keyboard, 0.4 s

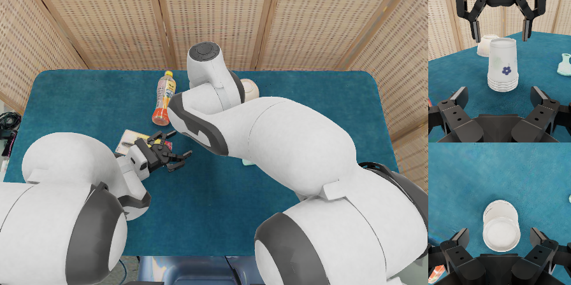R -19 781 394, 1 100 -2, 62 -2 -79, 85. L -109 828 328, 75 29 59, 62 0 -78, 85. Camera 889, 0 93 37, 100 0 0

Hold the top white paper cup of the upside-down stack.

R> f7 x26
